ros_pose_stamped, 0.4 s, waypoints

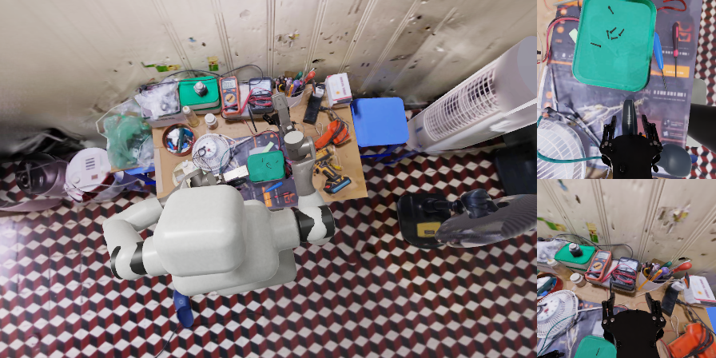R 468 -235 257, 80 12 -59, 15 -99 0, 70. L 254 -15 17, 5 -42 -91, -99 -13 0, 59. Camera 2 -115 1295, 19 -4 -98, -19 -98 0
right_pose: {position: {x: 0.4676, y: -0.2349, z: 0.2570}, orientation: {x: -0.890, y: -0.069, z: -0.450, w: 0.032}}
right_gripper: {position: 0.0702}
left_pose: {position: {x: 0.2542, y: -0.0146, z: 0.0175}, orientation: {x: 0.733, y: -0.645, z: 0.162, w: 0.144}}
left_gripper: {position: 0.0592}

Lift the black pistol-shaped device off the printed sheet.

left_pose: {position: {x: 0.2543, y: -0.0167, z: 0.0163}, orientation: {x: 0.733, y: -0.645, z: 0.162, w: 0.144}}
left_gripper: {position: 0.0581}
